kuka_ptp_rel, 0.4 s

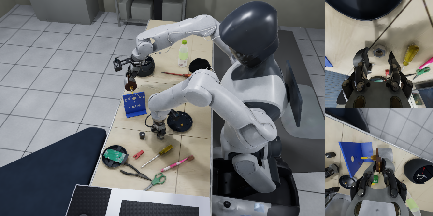R joints 45 -83 -62 -59 58 0 51, 620 -153 187, 38 10 -92, 38 -92 6, 15. L joints -47 -96 69 -92 41 -35 13, 411 97 26, 0 0 -100, -65 76 0, 52. Camera 291 835 1122, 9 -64 -76, -99 -15 1

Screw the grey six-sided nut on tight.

R: GRIP(0.0)
L: PTP_REL {A1 1.39, A2 -0.04, A3 -0.09, A4 0.54, A5 -0.01, A6 0.41, A7 -0.83}
L: GRIP(52.0)
